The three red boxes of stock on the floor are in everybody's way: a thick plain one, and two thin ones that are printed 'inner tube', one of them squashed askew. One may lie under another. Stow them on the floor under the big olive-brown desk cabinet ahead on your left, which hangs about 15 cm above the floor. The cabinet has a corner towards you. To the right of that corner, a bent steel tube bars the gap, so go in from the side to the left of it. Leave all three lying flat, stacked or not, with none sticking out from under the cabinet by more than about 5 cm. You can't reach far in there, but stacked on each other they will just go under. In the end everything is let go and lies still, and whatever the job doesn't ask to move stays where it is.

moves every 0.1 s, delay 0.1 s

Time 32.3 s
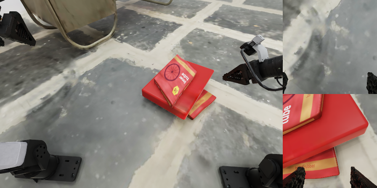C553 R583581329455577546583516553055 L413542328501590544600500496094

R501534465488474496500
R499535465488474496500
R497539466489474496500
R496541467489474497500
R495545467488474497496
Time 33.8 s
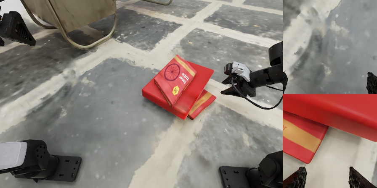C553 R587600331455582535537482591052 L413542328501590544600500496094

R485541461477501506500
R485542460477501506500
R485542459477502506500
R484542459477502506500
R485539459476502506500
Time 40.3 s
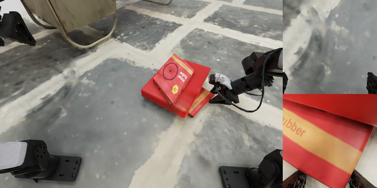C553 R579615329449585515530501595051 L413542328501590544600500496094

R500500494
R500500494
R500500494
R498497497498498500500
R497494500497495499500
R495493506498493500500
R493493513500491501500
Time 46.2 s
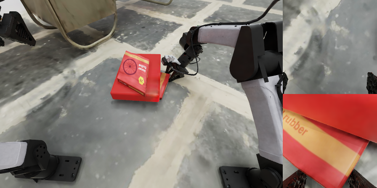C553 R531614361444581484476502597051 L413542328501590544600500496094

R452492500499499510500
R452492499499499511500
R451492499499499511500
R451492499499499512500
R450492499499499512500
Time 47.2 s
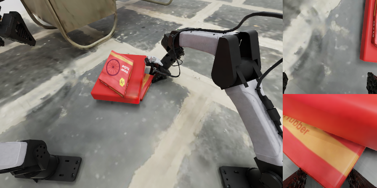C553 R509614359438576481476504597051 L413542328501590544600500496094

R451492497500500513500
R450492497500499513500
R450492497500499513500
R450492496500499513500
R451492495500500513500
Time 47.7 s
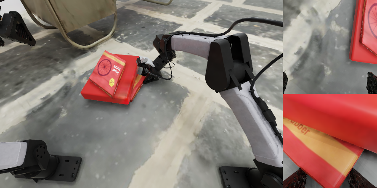C553 R498614358434572481477504597051 L413542328501590544600500496094

R451492494500500513500
R460493495500499512500
R463493494500500512500
R467493494500500511500
R468493495500500510500
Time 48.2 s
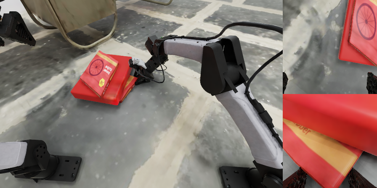C553 R488614356428567482479504598051 L413542328501590544600500496094

R473493494501500507500
R479495495501500505500
R486496496501500504500
R492497497
R495499498500501501500
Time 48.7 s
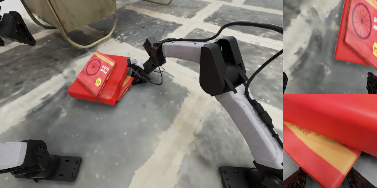C553 R485614356425564483481503598051 L413542328501590544600500496094

R498500499500501500500
R499501499500502499500
hold
hold
hold
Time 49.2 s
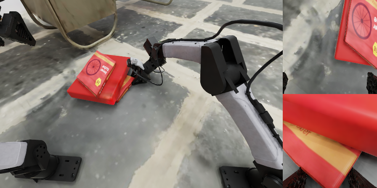C553 R485614356425564484481503598051 L413542328501590544600500496094

hold
hold
hold
hold
hold
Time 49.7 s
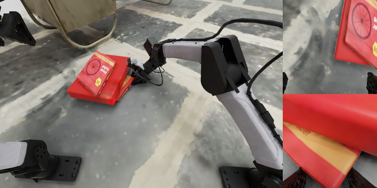C553 R485614356425564484482503598051 L413542328501590544600500496094

R497500498501507498500
R494499496501513498500
R487496499502510501500
R480495503501505504500
R473493505501500508500
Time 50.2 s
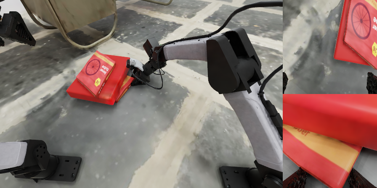C553 R484614355426567493494504600051 L413542328501590544600500496094

R468492506503497510500
R461491507504495513500
R456491508504494515500
R453491506504494516500
R451491503503494517500
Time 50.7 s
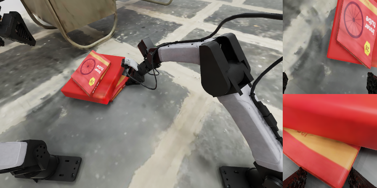C553 R475614357423563494495504600051 L413542328501590544600500496094

R449491498502496517500
R448491495502498516500
R447491490502500515500
R447491488503502515500
R448491487503505514500
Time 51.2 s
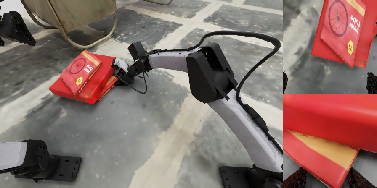C553 R460614354417556496498505600051 L413542328501590544600500496094

R451491487504507514500
R454490487504510512500
R457490487504512511500
R458489487504514510500
R459489487504515509500
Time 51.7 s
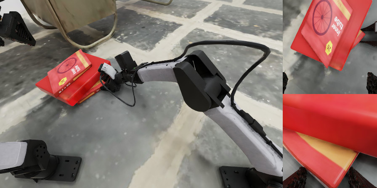C553 R445614348412547509512503599051 L413542328501590544600500496094

R471489492503510508500
R482489498503506507500
R493494504503507506500
R499498507503510505500
R513495502503508504500 L505502502501495500493
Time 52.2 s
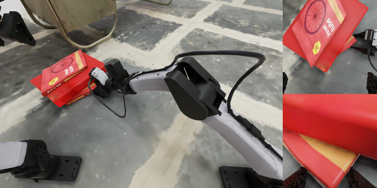C553 R438614343412543520523504597051 L413542328501590544600500496094

R528493497502506502500 L510505504502490500493
R540490495501503500500 L513507506503485500500
R533489501 L508504506504486500500
R532487503 L505500508506483501493
R537484505503502502500 L505500509507480502493
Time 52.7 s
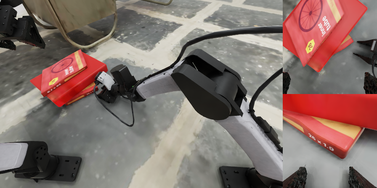C553 R447614336414545523528505596051 L418545329497590543600500507085

R545480505503502501500 L509502509507479502500
R535480508504502502500 L504501507507482501500
R533476511504503502507 L502500508507481502492
R534472510505504501507 L503501508507480502492
R541468509504505500505 L508502509508479502500
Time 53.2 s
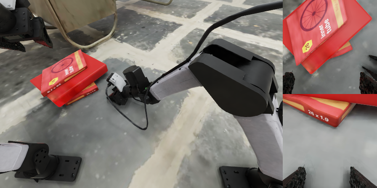C553 R463614333417549525532506595057 L423547331488588545597501524074

R532467512505505502500 L504503508506482502500
R531464514506505502507 L503505510506481502493
R531461513507505503506 L504507511505480503493
R537457511507506502500 L507509512505479503500
R527456515508505504500 L504508510504482503500
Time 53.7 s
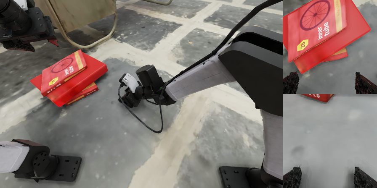C553 R479612331423556529540508591063 L429549333480586547591500541068

R527456515508505503507 L503506509504481504493
R531460513507505502507 L504505509505480504493
R539463509506505501500 L507506509505479505500
R530465512507504502500 L502501506504482504500
R529464512507504502507 L501499505505484504492
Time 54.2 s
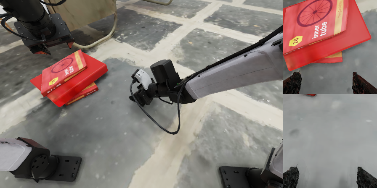C553 R493606330427559535548507587069 L434553337470584545582499557061

R531465510507504501507 L501499503504485505492
R539465508506505500500 L505502503504485506500
R530466511507504501500 L503502502502488506500
R530467511507503501507 L502505502502487506493
R533470508506503499507 L502507502503487507493
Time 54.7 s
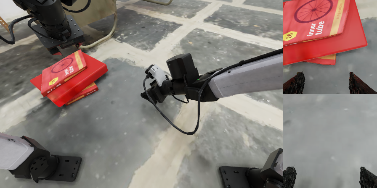C553 R506600330432561540556507583079 L438555339464583543574497568051

R541469506506504498500 L505510503503486507500
R531469507507502499500 L503508502502489507500
R530470507507502499506 L501515501502488507494
R533473505505502498506 L501521501502486507494
R542473504504503498500 L504530501502485508500
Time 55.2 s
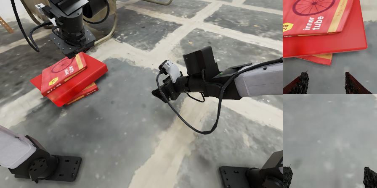C553 R520596329439565544563507578087 L443561341457581540564496577043

R532473505506502499500 L502528500501488508500
R530474503506501499507 L500533499500487508500
R532476500504500498507 L500535499502485507500
R538474500504501498500 L502542501502484508500
R531474502505500499500 L501537500501487507500
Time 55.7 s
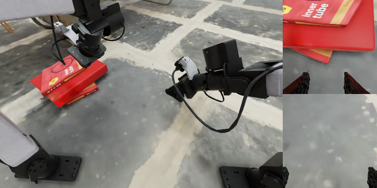C553 R536591329447569549571505570093 L447575341449580532551499586043

R514479500505496500500 L501537500502488507492
R501484500505494501500 L500537500503488506492
R497485502505493502500 L502543500502488507500
R496482504506494503500 L500534500501491507500
R495481505507494503500 L496535500501492507500
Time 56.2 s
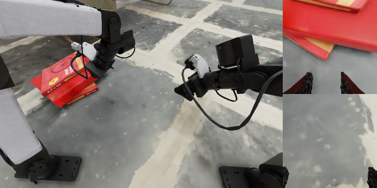C553 R541591327450571549573504568093 L450590343443579524538499592035

R495480506508494503500 L492534499501492506500
R495480507508494503500 L491532498500494507500
R495480507508494504500 L488532499499496507500
R496480507508494504500 L487528499499497506500
R495480507508494504500 L486525499499498506500
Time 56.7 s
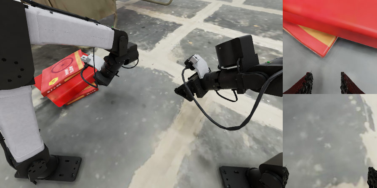C553 R541591327450572548573505569093 L451601343442578522532497595035

R495480507508494503500 L486519499499499506500
R495480507508494503500 L485517499499499507500
R495479507508494503500 L485515499498500507500
R495479507508494503500 L485515498498500507500
R495479508508494503500 L484515497497500508500
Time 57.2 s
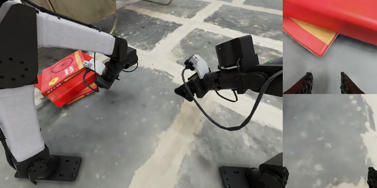C553 R541591327450572548572505569093 L450606344443579523531495595035

R495479508508494504500 L484515497497500508500
R495479508508494504500 L484514497497500508500
R495479508508494504500 L483513496497501508500
R495479508508495504500 L484510496496501508500
R495479508509495504500 L485507496496501508500
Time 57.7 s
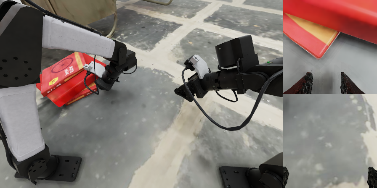C553 R541591327449572548572505569093 L449609344443579523530494595035

R496479508508495503500 L486505496496501508500
R496480508508496503500 L486505496496502509500
R496479509508496503500 L486505495496502509500
R496480509508496503500 L486505495496502509500
R496479509508496503500 L486505495496502509500
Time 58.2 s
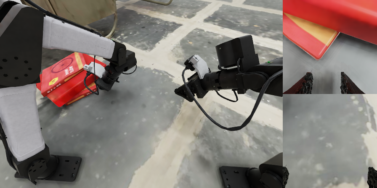C553 R541591327449572547571504570093 L449609345443579523530493595035

R496480509508497504500 L486505494495501509500
R496480509508497504500 L486505494495501509500
R496480509508497504500 L486505494495501509500
R496480509507497504500 L486504494495501509500
R496480509507497504500 L486503494496502509500
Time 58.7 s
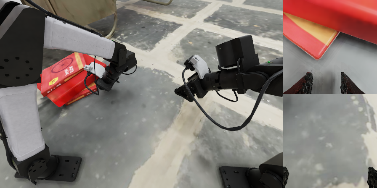C553 R540591327449572547571504570093 L449610345443579523530494595035

R496480509508497504500 L486503494496501508500
R496480509508497504500 L486503494496501508500
R496480509508497504500 L486503494496501508500
R496480509508497504500 L486503494496501508500
R496480509507497504500 L486503494496502509500
R496481508507497503500 L487503495496501508500
R496484507506497502500 L490502495496501506500
R496486507506498502500 L492501495496501505500
R496486507505498502500 L492500495496501505500
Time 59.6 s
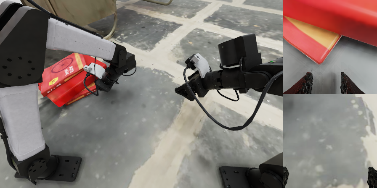C553 R540590327447570548570504571093 L447610345441577523530495595035

R496486507505499502500 L492500495496501505500
R497487507505499502500 L492500495496501505500
R497487507505499502500 L493500495496501505500
R497487507505499502500 L493500495496501505500
R497487507505499502500 L493500495497501504500
R497487507505499502500 L494499495497501504500
R497488507504499501500 L494499495497500503500
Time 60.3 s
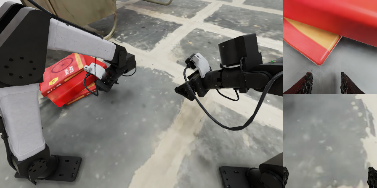C553 R540589327446569549570504572093 L447611345440576523531496595035

R498490506503499501500 L494499495497500503500
R498492505 L494499495497500503500
R498494503 L495499495497500503500
R498495503 L495499495497501503500
R498495503 L495499495497501503500
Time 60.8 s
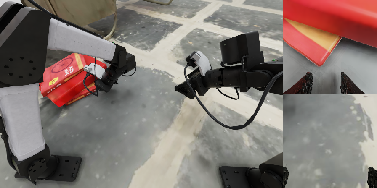C553 R540587328445567550569503572093 L447611345440576523531496595035

R498495503 L495499495497500503500
R498495503 L495499495497500503500
R498495503 L495499495497500503500
R499496503 L495499495497500503500
R499498502 L495499495497500503500
L495499495497500503500
L495499496497500503500
L496499497498500502500
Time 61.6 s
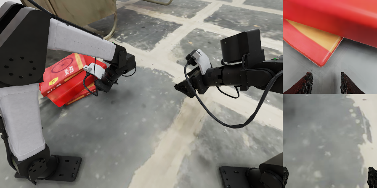C553 R540586329445567550569502572093 L446611344439576522531498595035

L498499498
hold
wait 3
L513496505500508500500
L528494510499515499500
L529493511500515498500
